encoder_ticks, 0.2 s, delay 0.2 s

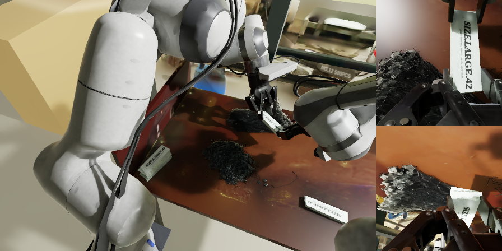R joints 116 -29 -106 -152 21 185 -73, 497 -96 100, 34 45 -83, -80 60 1, 37. L joints -12 34 -5 -98 -31 115 -55, 555 -22 102, -34 -42 -84, -81 58 4, 43. Camera -119 12 731, 61 25 -75, 37 -93 -1
3365,1720,846,316,2288,4155,1215,37,1913,2432,1997,930,1699,3362,1424,43

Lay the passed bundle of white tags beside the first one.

3273,1712,887,291,2265,4120,1171,1,1928,2409,1999,931,1718,3322,1447,59
